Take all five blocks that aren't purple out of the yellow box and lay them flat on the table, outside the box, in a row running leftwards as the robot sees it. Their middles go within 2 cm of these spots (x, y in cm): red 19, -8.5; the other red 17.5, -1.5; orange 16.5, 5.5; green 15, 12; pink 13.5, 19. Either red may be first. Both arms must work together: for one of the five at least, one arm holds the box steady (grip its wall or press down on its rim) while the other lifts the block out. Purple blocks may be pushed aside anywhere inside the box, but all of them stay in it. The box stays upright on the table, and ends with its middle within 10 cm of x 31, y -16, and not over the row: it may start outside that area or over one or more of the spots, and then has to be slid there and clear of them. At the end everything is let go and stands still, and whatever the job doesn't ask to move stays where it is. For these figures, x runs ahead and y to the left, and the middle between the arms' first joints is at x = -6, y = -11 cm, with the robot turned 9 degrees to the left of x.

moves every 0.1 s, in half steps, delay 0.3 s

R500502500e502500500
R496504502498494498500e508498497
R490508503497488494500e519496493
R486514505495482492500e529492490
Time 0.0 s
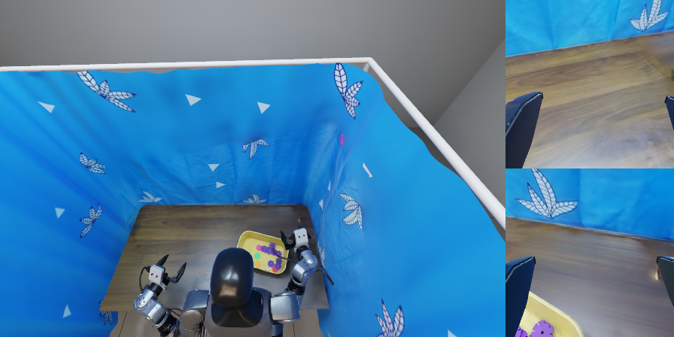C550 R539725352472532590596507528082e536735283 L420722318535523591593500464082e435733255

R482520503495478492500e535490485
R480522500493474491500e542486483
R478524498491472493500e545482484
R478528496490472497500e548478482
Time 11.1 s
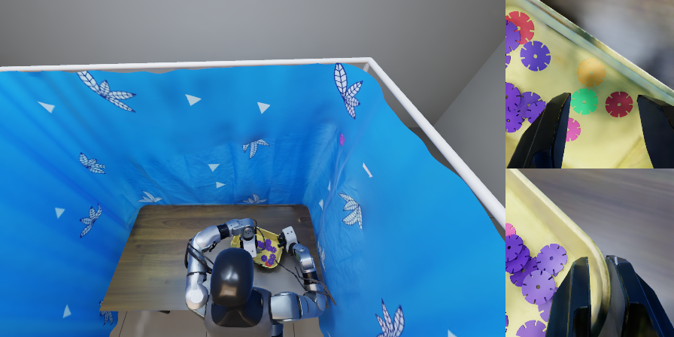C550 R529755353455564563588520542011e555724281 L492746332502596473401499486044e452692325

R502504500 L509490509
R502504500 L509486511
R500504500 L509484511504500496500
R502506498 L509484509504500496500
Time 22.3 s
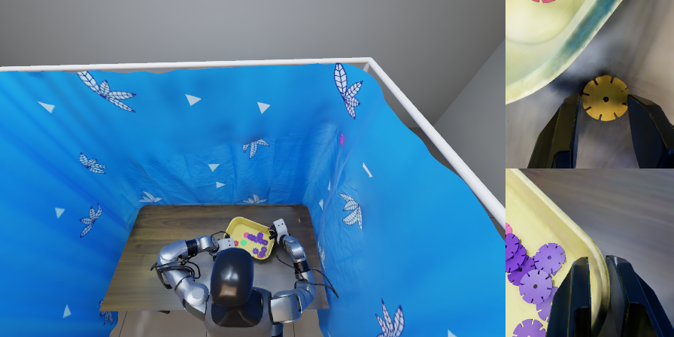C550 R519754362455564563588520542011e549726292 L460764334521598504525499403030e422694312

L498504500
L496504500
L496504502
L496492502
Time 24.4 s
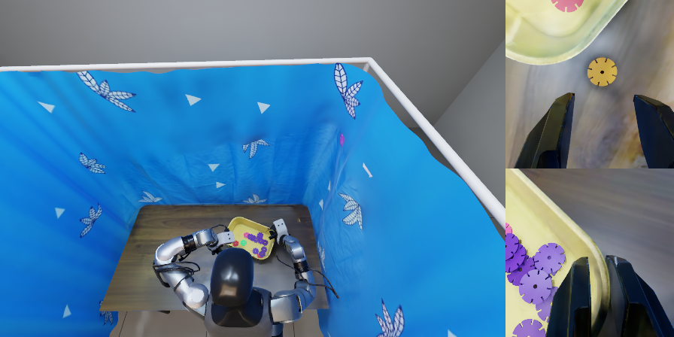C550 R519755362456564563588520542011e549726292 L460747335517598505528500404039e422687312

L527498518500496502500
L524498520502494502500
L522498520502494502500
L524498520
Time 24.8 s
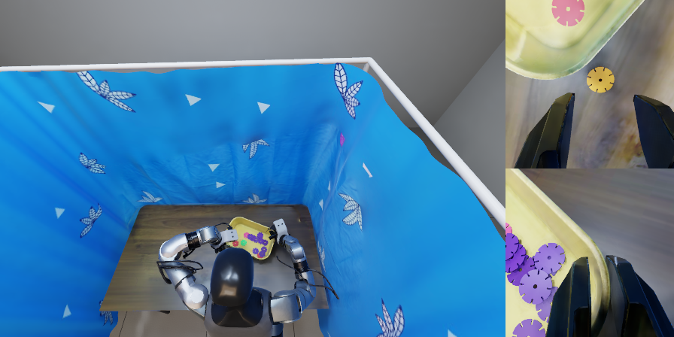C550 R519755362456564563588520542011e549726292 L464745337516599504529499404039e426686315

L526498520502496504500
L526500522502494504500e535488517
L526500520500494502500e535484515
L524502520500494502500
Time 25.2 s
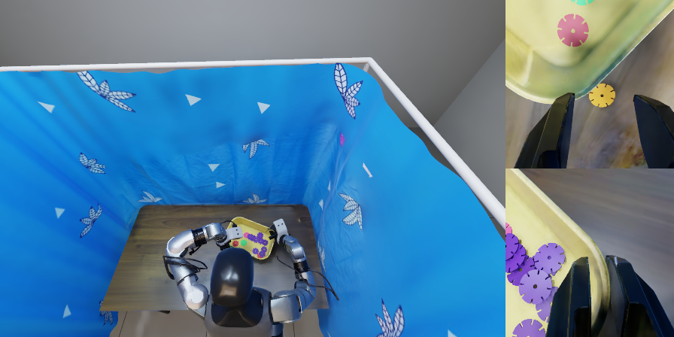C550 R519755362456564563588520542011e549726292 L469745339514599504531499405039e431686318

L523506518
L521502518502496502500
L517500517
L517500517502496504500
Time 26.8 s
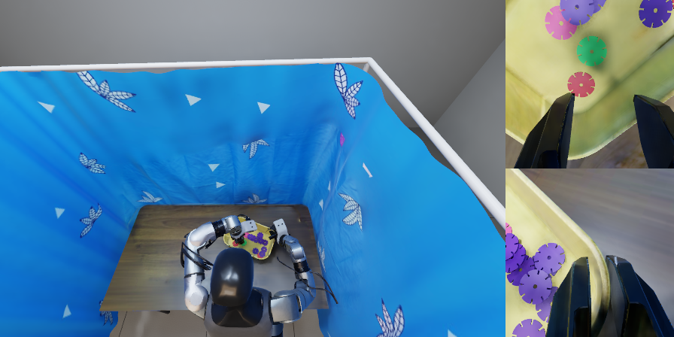C550 R519755362456564563588520542011e549726292 L483745346511599503536499407039e448683324

L505500514
L505498516
L505498516504498504500
L505498514506498504500
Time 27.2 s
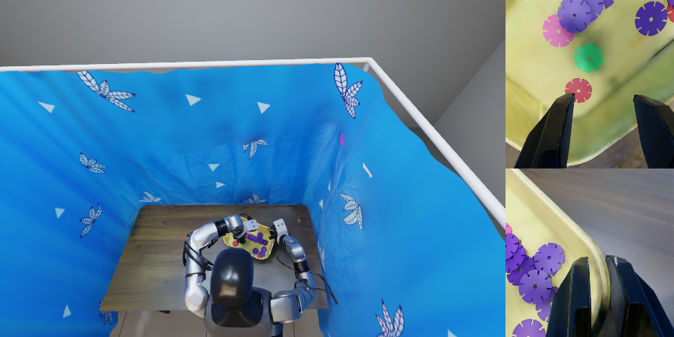C550 R519755362456564563588520542011e549726292 L485745347511599502536498407039e451684324

L501500514506498504500
L495500512
L497500510
L495500508
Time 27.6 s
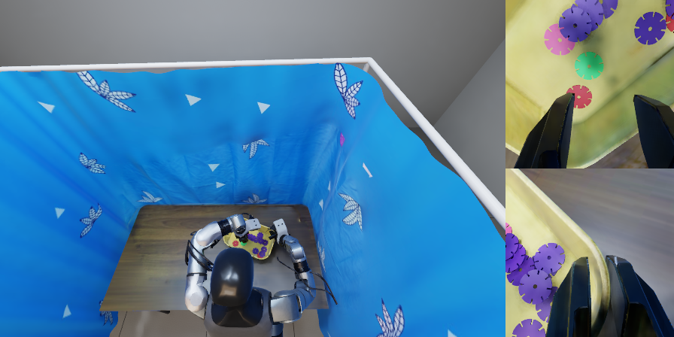C550 R519755362456564563588520542011e549726292 L487745348510599502537498407039e454684324

L495500510
L495498508
L495498508
L495500508
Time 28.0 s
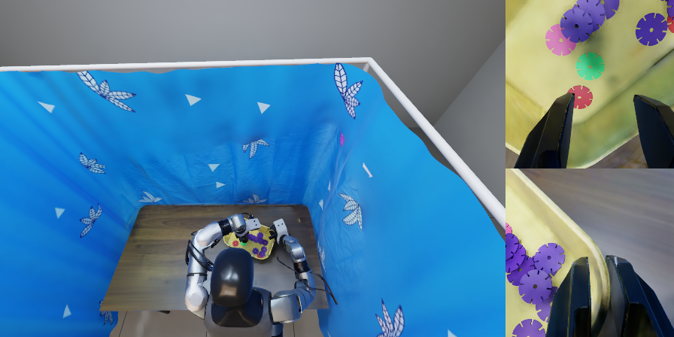C550 R519755362456564563588520542011e549726292 L487745348510599502537498407039e454684324

L495500508
L495500508
L495500508
L495500508
L495500508
L495500508
L495500508
L498500506
L498500504
L498500504
L498498504
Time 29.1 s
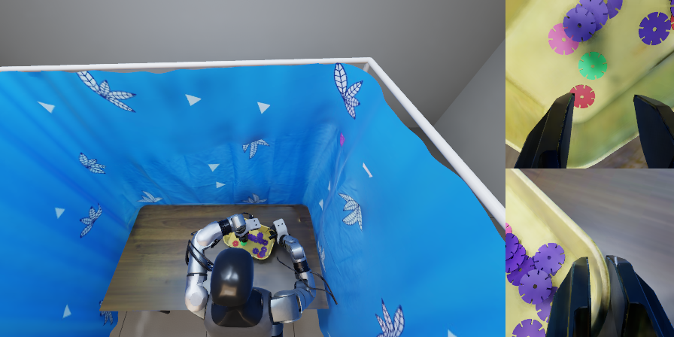C550 R519755362456564563588520542011e549726292 L487745348509600503537499407039e454684324

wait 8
L500512502498500502500
L498524504498500506500
L498534504495498508500
L496536504495498508500
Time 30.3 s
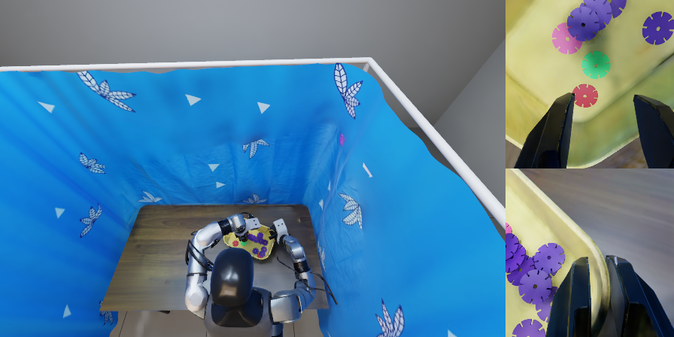C550 R519755362456564563588520542011e549726292 L486745349509600504537500407039e455684324

L494536505495498508500
L494536505497498508500
L494536505497498510500
L494526503498498506500
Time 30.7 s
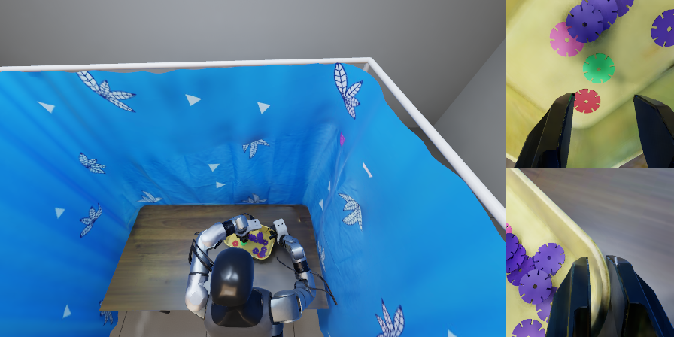C550 R519755362456564563588520542011e549726292 L486750350505600502537500407039e458687324

L496526504
L496530502
L498536500
L498536500
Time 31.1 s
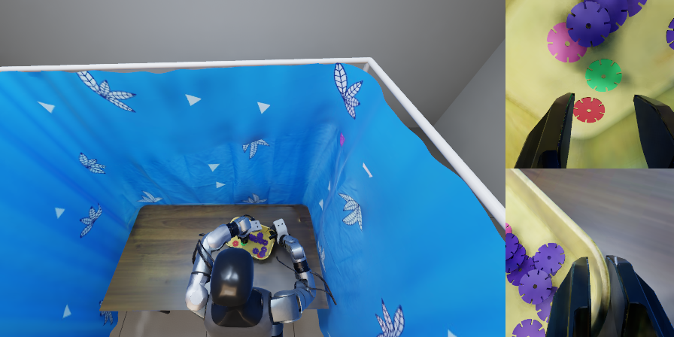C550 R519755362456564563588520542011e549726292 L486755350501600501538500408039e462690324

L498536500
L498528502
L498522502
L498518502
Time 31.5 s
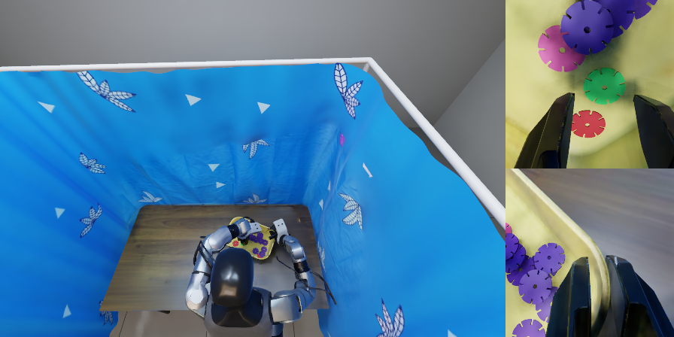C550 R519755362456564563588520542011e549726292 L486761350501600499539499408039e462694324

L498518496498500502500
L499518490
L497516488
L497518484496500502500
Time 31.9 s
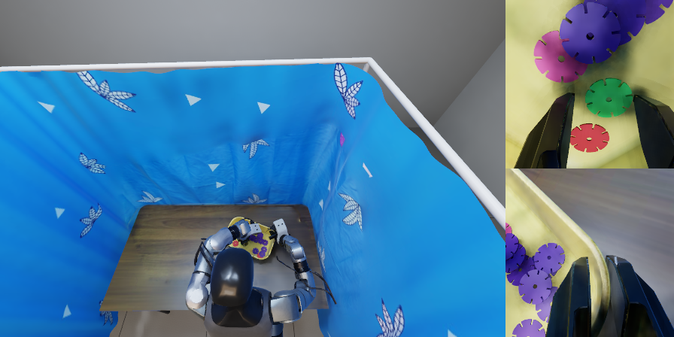C550 R519755362456564563588520542011e549726292 L486764350501600500539500408039e463696323

L497516484494500502494
L495516486494500502495
L495516484494500502492
L497516482492500501493
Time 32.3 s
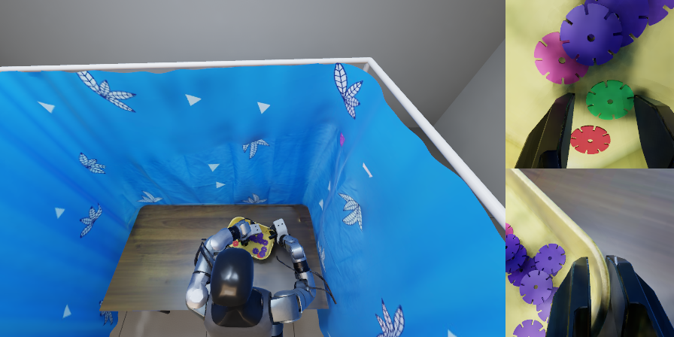C550 R519755362456564563588520542011e549726292 L485765351500600502538501408038e463697323

L497516482492500501491
L497516482492500501493
L498516480492500501492
L498516480492500501492
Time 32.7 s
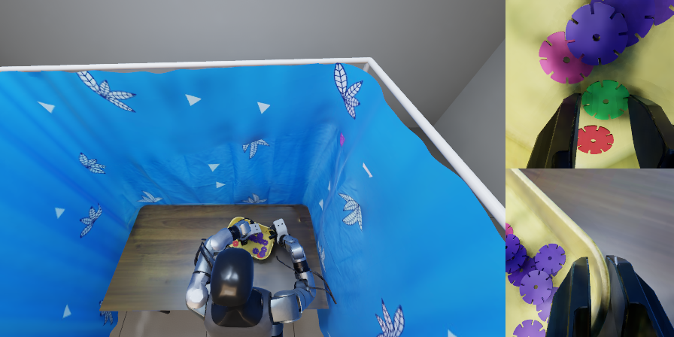C550 R519755362456564563588520542011e549726292 L485765351500600502539502408030e463697323

L500516480492500501490
L500516480492502501490
L500516480492502501490
L501500488494502502490
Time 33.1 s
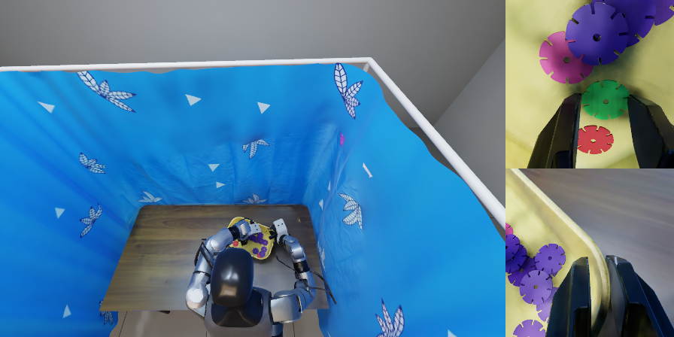C550 R519755362456564563588520542011e549726292 L485765351500600502539502408030e463697323

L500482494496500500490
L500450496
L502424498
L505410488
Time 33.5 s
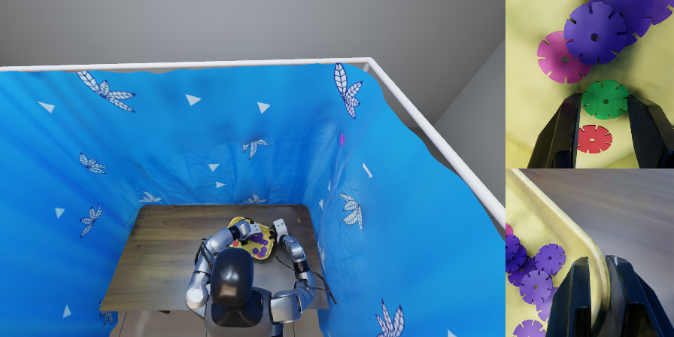C550 R519755362456564563588520542011e549726292 L485765351500600501539501408030e463696323

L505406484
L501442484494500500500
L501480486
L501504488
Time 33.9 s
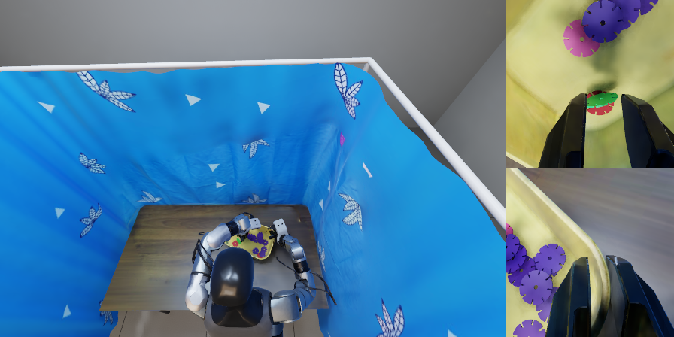C550 R519755362456564563588520542011e549726292 L485750352500600503539503408021e462688324

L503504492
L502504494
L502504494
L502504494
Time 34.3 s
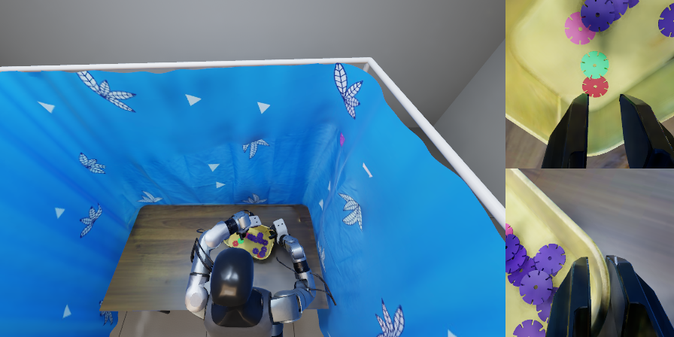C550 R519755362456564563588520542011e549726292 L485745351499600502539502408020e461683323

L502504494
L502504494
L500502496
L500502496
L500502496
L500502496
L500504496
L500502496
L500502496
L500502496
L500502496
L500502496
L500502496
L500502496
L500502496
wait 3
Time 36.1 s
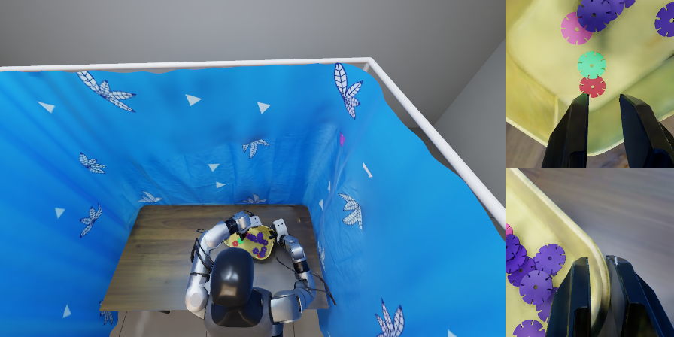C550 R519755362456564563588520542011e549726292 L485745351500600501539501408020e461683323

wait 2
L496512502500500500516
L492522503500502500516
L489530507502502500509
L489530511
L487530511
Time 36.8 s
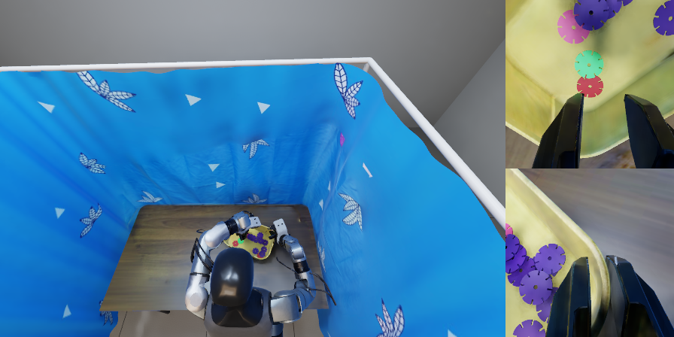C550 R519755362456564563588520542011e549726292 L485746350500600499539499408031e461684323

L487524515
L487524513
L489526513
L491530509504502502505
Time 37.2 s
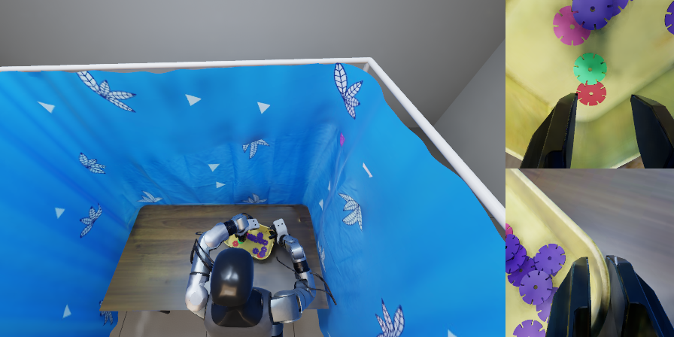C550 R519755362456564563588520542011e549726292 L483752350501600498539498408035e459687324

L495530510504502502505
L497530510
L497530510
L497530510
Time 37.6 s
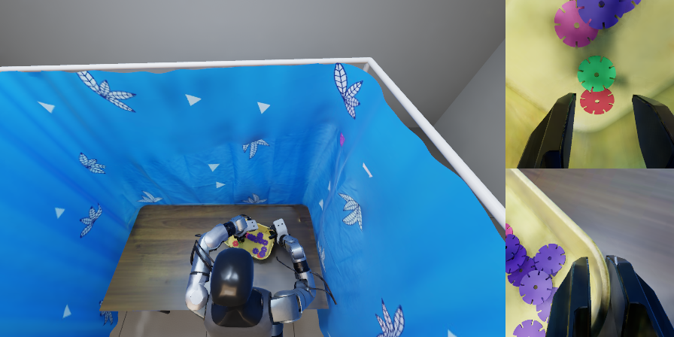C550 R519755362456564563588520542011e549726292 L482757351501600498539498408038e459691324

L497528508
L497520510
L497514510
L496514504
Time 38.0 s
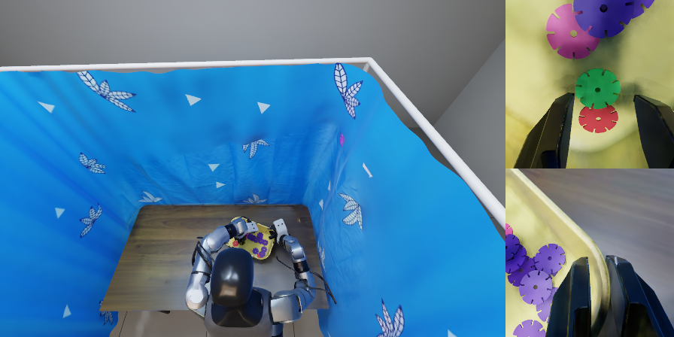C550 R519755362456564563588520542011e549726292 L482763351501600498538498408039e460695324

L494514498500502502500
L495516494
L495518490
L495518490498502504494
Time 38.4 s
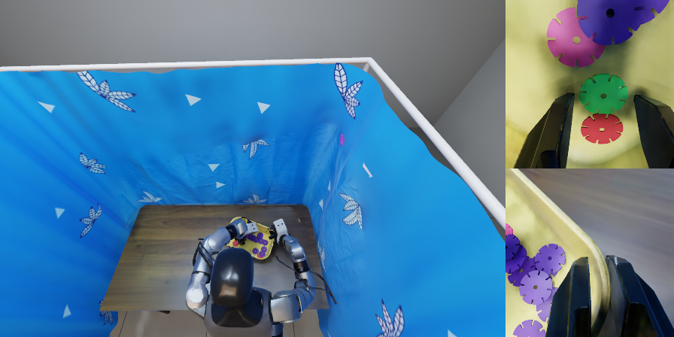C550 R519754362456564563588520542011e549726292 L482765351501600499539499408040e461696324

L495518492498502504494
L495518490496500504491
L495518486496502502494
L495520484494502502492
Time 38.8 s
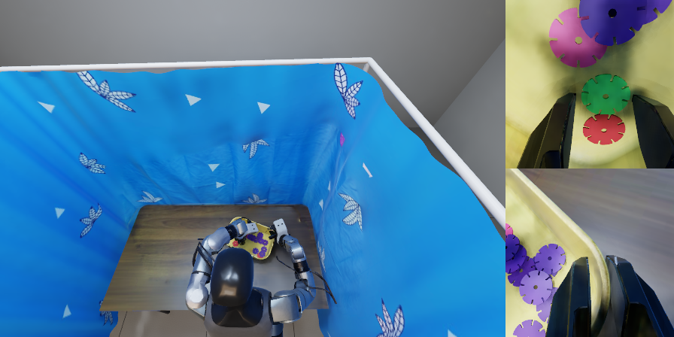C550 R519755362456564563588520542011e549726292 L482765352500600500538500408036e460697324

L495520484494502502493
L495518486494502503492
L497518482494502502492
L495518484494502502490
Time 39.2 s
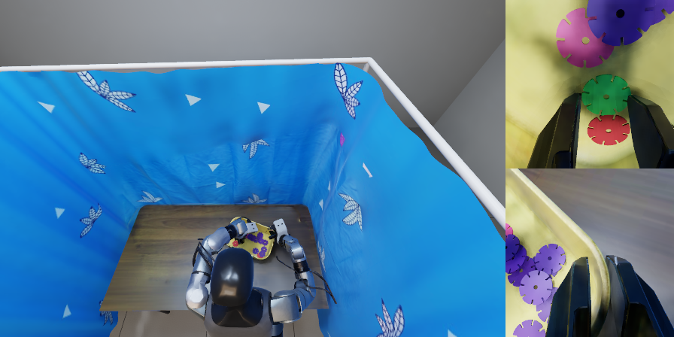C550 R519755362456564563588520542011e549726292 L481765353501600501539501408030e460697324

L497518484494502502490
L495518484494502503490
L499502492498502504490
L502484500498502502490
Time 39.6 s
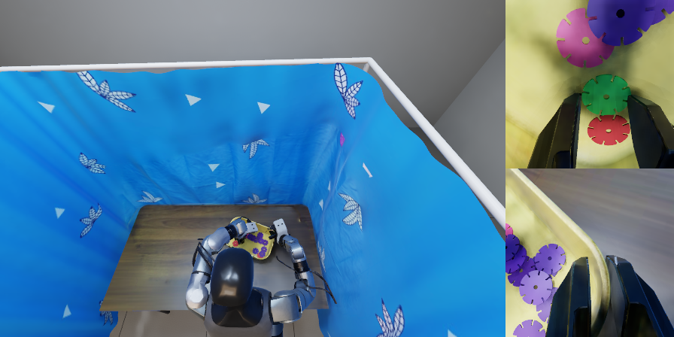C550 R519755362456564563588520542011e549726292 L481765353501600501539501408030e460696324

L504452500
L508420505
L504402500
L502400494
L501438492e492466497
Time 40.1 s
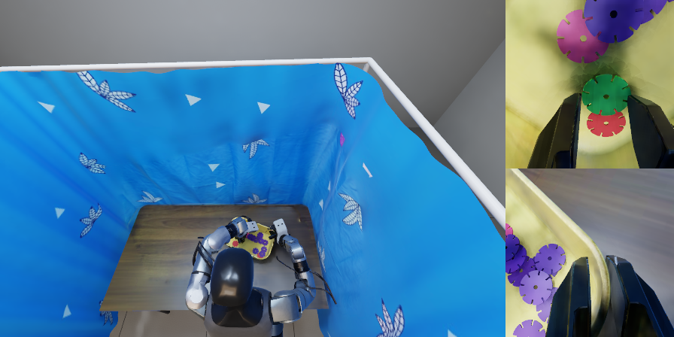C550 R519754362456564563588520542011e549726292 L482760353500600500538500407030e461693324

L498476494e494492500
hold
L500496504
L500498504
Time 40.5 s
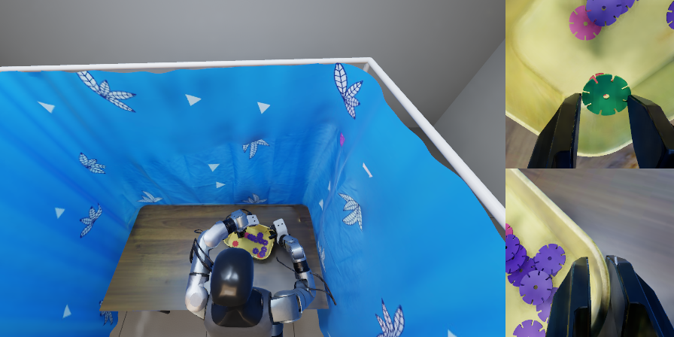C550 R519754362456564563588520542011e549726292 L482746352500600499538499407030e460684324

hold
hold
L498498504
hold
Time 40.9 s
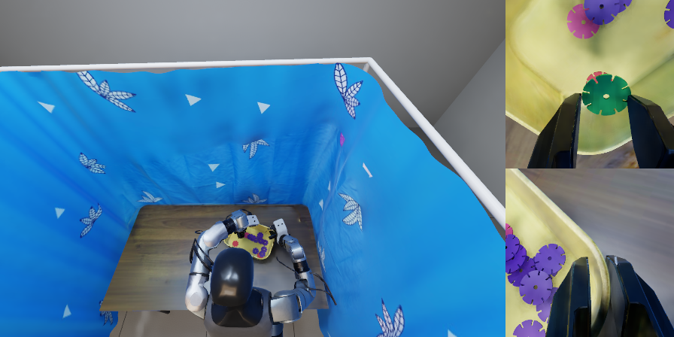C550 R519754362456564563588520542011e549726292 L482745352500600499538499407030e459684324

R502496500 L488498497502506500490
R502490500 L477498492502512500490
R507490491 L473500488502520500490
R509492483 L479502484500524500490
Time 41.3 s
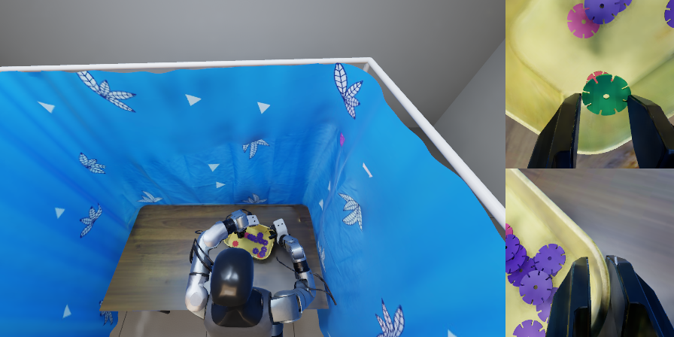C550 R519754362456564563588520542011e549726292 L482745352500600499538499407030e458684324

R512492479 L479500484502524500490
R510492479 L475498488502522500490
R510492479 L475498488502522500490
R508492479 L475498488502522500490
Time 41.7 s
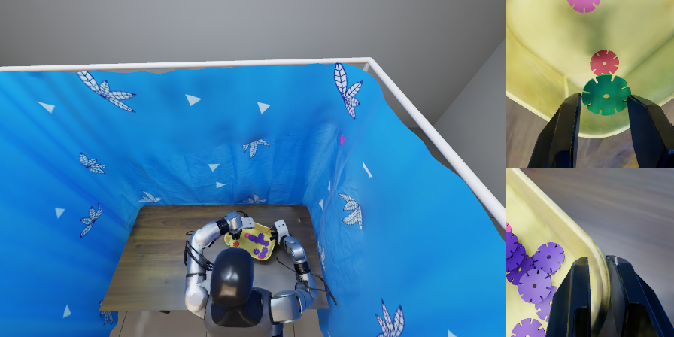C550 R521755360458565563589519541011e550726290 L477746350500600498529498404030e452683324

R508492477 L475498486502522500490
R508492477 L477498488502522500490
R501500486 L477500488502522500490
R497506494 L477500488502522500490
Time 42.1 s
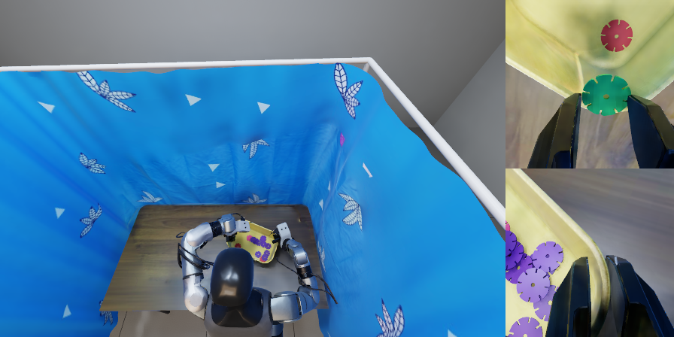C550 R524755357458565563590518540011e551726287 L471745348500600499519499402030e445681322

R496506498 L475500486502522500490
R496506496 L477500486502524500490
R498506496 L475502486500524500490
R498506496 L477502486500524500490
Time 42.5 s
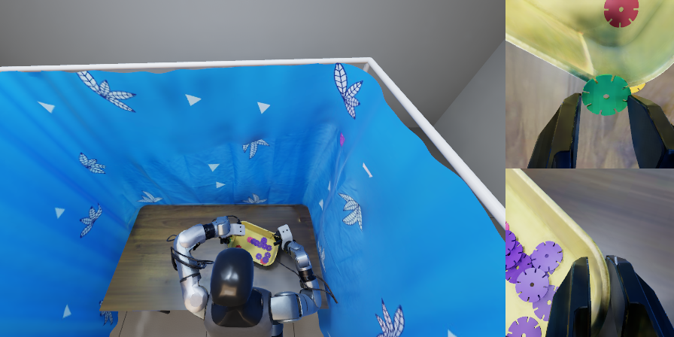C550 R525754355457564564589519541011e552726284 L466745345500600499508499400030e439679320

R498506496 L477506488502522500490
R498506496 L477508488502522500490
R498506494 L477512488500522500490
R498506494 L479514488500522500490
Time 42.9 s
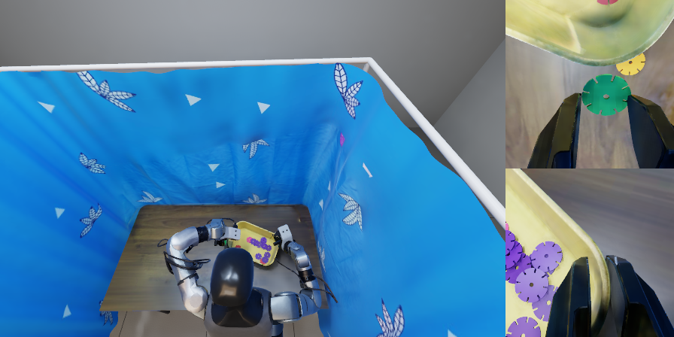C550 R524754355456564564589519542011e552726284 L461746343500600499496499400030e433678318

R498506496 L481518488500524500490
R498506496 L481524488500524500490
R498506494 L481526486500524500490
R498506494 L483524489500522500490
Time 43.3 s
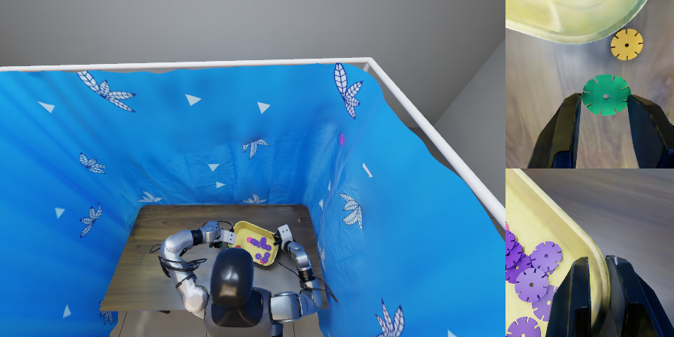C550 R524754355456564564589519542011e552726284 L456748341501600500485500401030e429678315

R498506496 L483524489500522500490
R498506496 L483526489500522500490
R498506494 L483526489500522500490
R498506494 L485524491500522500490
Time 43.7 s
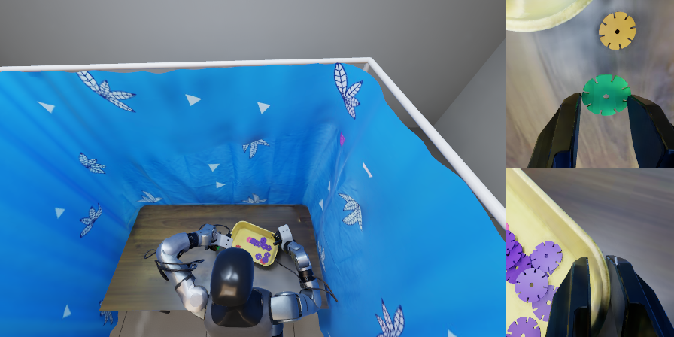C550 R524754355456563564589519542011e552726284 L452752339501600500474500404030e426679313

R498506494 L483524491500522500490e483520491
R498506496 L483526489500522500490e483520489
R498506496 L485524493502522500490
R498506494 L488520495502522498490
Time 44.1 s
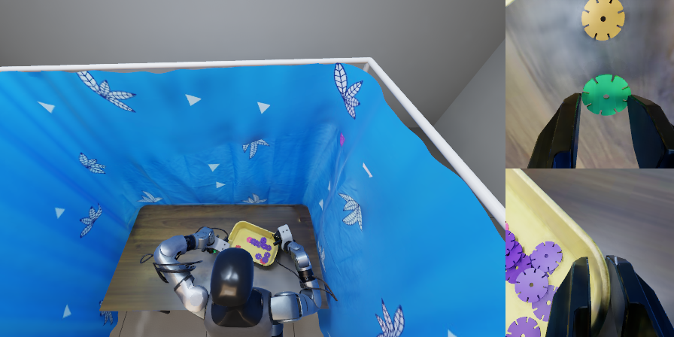C550 R524754355456563564589519542011e552726284 L448756337500600499463499407030e423681312

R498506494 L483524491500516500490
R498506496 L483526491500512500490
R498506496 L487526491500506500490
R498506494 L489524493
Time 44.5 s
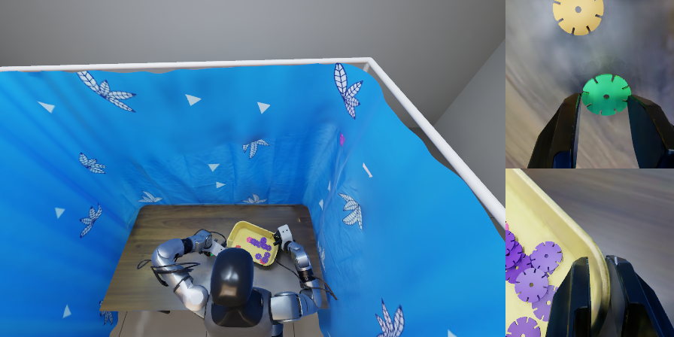C550 R524754355456563564589519542011e552726284 L445760335501600499453500412030e421684310

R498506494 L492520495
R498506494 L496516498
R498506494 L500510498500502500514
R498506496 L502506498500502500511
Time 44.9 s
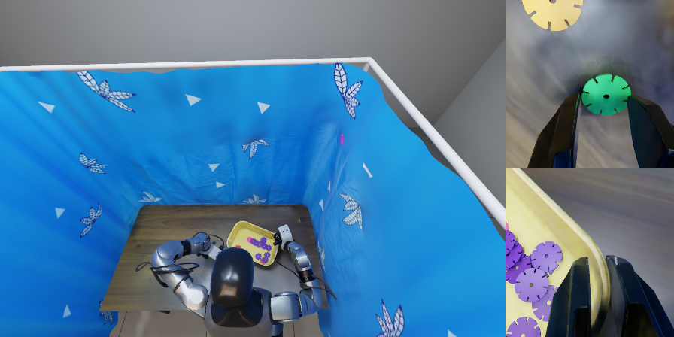C550 R524754355456563564589519542011e552726284 L442764334500600499450500413030e420686310

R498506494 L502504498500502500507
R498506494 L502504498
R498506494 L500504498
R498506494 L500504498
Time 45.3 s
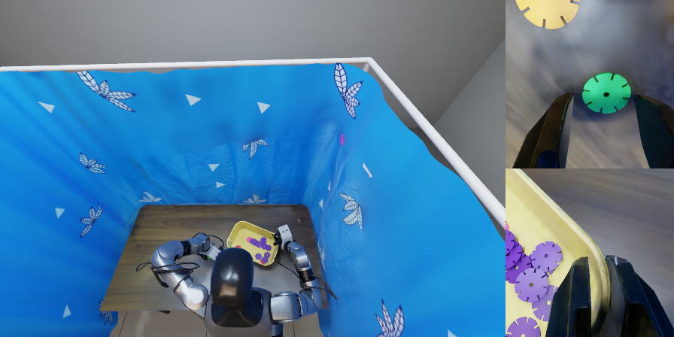C550 R524754355456563564589519542011e552726284 L442765334500600500450500413040e420686310

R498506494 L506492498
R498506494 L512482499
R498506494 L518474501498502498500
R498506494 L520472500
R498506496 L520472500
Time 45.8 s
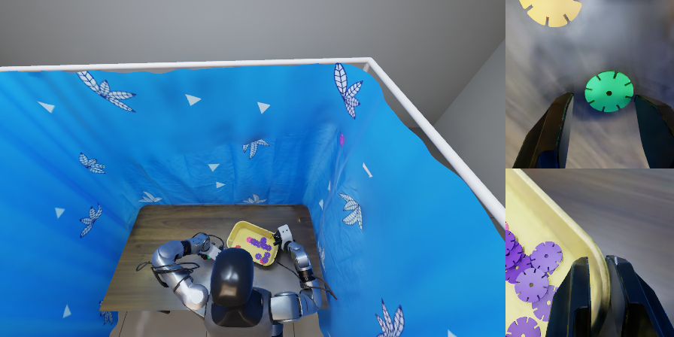C550 R524754355456563564589519542011e552726284 L442765335500600501450501413040e420686310

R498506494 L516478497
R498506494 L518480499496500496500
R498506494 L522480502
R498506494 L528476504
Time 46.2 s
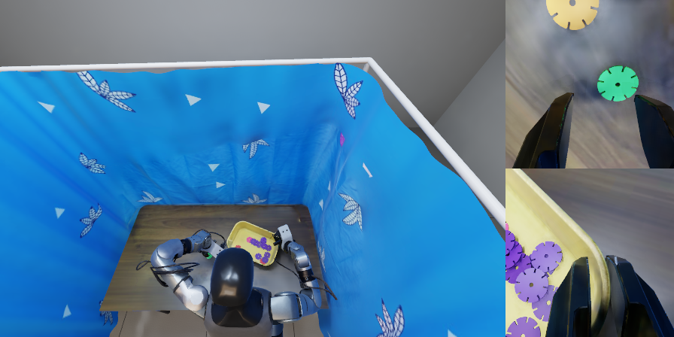C550 R524754355456563564589519542011e552726284 L444760336500600501449501414040e421684310

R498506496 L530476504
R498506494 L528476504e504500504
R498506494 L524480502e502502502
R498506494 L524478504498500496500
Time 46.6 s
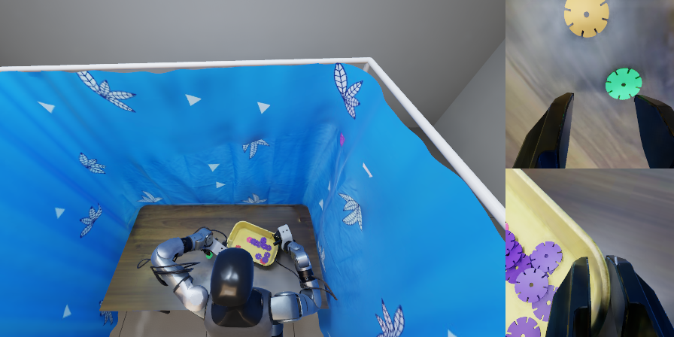C550 R524754355456563564589519542011e552726284 L447756337501600500449501414040e421682310

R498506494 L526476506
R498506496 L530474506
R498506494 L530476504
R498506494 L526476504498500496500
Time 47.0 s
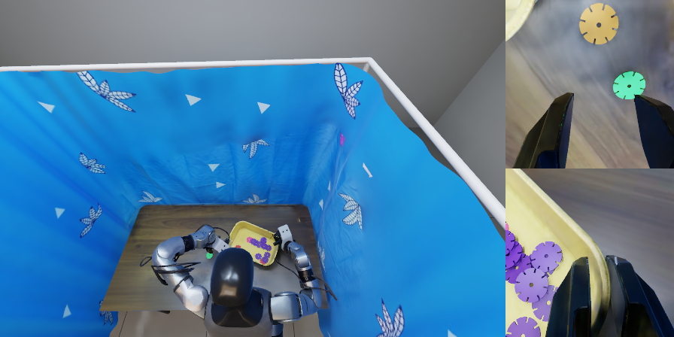C550 R524754355456563564589519542011e552726284 L451752338502600499450500414040e422682311

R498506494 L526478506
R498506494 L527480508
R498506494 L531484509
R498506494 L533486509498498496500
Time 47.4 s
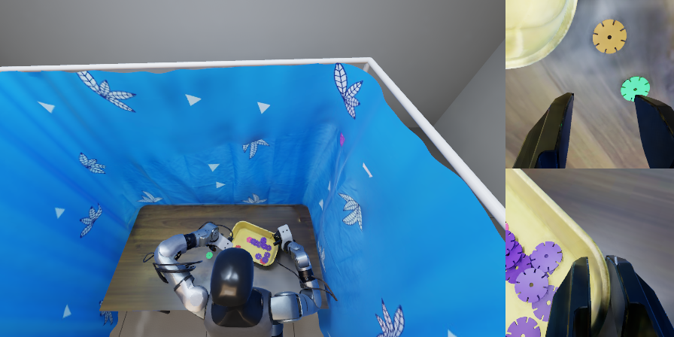C550 R524754355456563564589519542011e552726284 L455748339503600499449500414040e424680312

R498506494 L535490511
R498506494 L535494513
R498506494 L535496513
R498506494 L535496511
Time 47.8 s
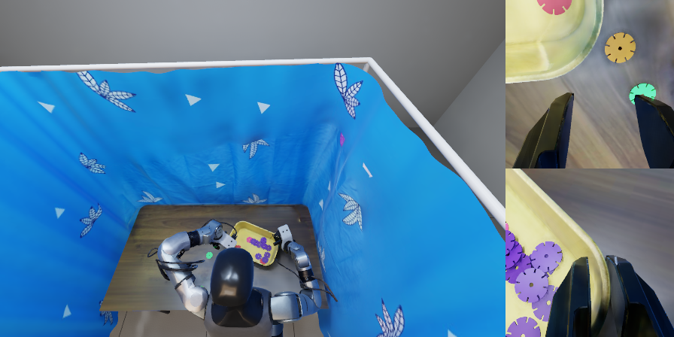C550 R524754355456563564589519542011e552726284 L460746340503600498449500414040e427680314

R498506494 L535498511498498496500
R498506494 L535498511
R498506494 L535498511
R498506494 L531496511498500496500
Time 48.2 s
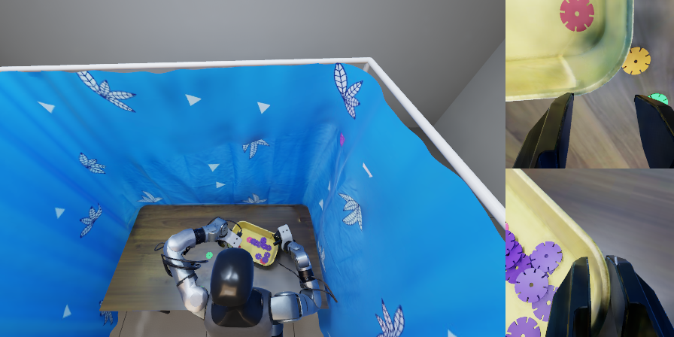C550 R524754355456563564589519542011e552726284 L465745343504600498449500414040e432680317

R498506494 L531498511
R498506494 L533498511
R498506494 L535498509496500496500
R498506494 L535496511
